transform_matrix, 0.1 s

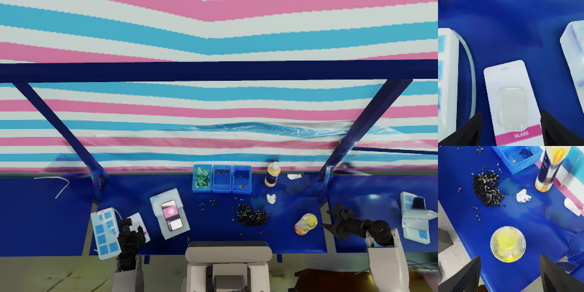R 333 -395 269, 40 58 -71, 83 -56 1, 55. L 337 399 79, 68 17 -71, 24 -97 -1, 54. Camera 63 20 1421, 46 0 -89, -1 -100 0
right matrix: 0.399 0.825 0.400 0.333 0.589 -0.565 0.578 -0.395 0.703 0.005 -0.711 0.269; gripper: 0.055
left matrix: 0.692 0.240 0.681 0.337 0.167 -0.971 0.173 0.399 0.702 -0.006 -0.712 0.079; gripper: 0.054

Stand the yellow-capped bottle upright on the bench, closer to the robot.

done
